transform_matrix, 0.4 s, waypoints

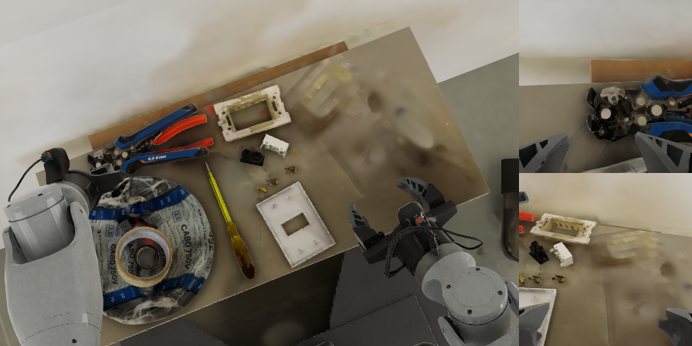R 261 -213 140, 81 11 -58, 15 -99 3, 79. L 478 196 67, 44 -20 -87, -7 -98 19, 44. Camera 119 40 1276, 21 -8 -97, -36 -93 0
right matrix: 0.571 0.149 0.807 0.261 0.108 -0.988 0.106 -0.213 0.813 0.027 -0.581 0.140; gripper: 0.079
left matrix: 0.894 -0.069 0.443 0.478 0.023 -0.980 -0.199 0.196 0.448 0.188 -0.874 0.067; gripper: 0.044

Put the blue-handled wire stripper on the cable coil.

left matrix: 0.894 -0.061 0.444 0.499 0.030 -0.980 -0.195 0.186 0.447 0.188 -0.874 0.023; gripper: 0.046
